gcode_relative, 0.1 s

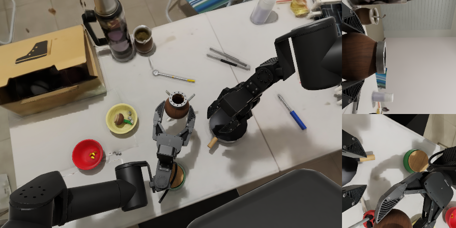R 315 -133 172, -12 42 -90, 94 33 3, 50. L 406 -40 171, 87 -50 0, -50 -87 0, 80. Camera 166 63 862, 30 -10 -95, -32 -95 0

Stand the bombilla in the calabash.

T1 G91 G1 X7.0 Y-0.1 Z6.6 A0.9 B0.0 C-2.0 S50.5
T2 G91 G1 X6.8 Y-4.2 Z-5.1 A0.0 B0.0 C0.0 S38.4
